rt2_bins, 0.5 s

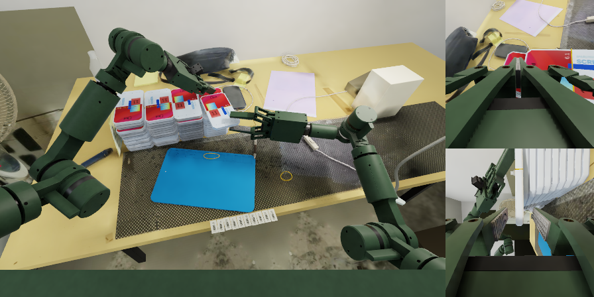R 612 -36 123, 16 99 0, 0 0 -100, 47. L 750 41 143, 51 -50 -70, -83 -51 -24, 0. Base. Head 0 50. Camera 114 1 588, 64 0 -77, 0 -100 0

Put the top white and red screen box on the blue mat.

0 128 127 128 128 128 129 134 127 129 134 128 128 127 255 128 128 128 128 128
